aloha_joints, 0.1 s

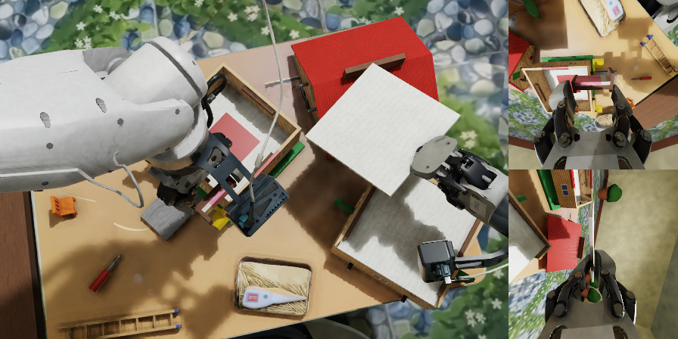R joints -54 11 5 -130 -120 21 3, 345 -229 196, 73 61 -30, 23 20 95, 5. L joints -15 -74 37 -93 53 -52 -3, 350 41 149, -18 -15 -97, -62 78 -1, 67. Camera 164 8 949, 25 -4 -97, -14 -99 0
[-0.254, -1.291, 0.651, -1.621, 0.918, -0.900, -0.054, 0.53, -0.949, 0.199, 0.087, -2.274, -2.093, 0.373, 0.056, 0.04]

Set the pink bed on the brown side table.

[-0.321, -1.235, 0.717, -1.781, 0.602, -0.740, -0.305, 0.38, -0.949, 0.199, 0.087, -2.274, -2.093, 0.373, 0.056, 0.00]
